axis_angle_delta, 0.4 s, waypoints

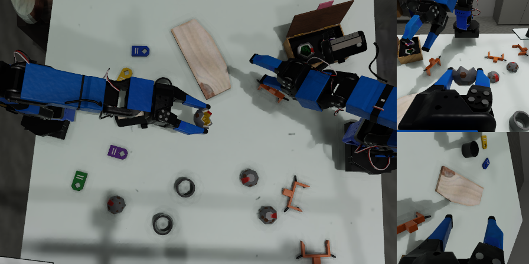R 102 -99 132, 30 67 -68, 40 56 72, 46. L 3 11 147, 3 -94 -35, -100 -4 1, 36. Camera -118 1 722, 16 2 -99, 12 -99 0

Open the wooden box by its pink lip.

right position: -7.2 5.5 1.8; rotation: 0.25 -0.37 0.89 26.4; gripper: 4.5
left position: 0.0 0.0 0.0; rotation: 0.99 0.13 0.02 0.1; gripper: 0.0
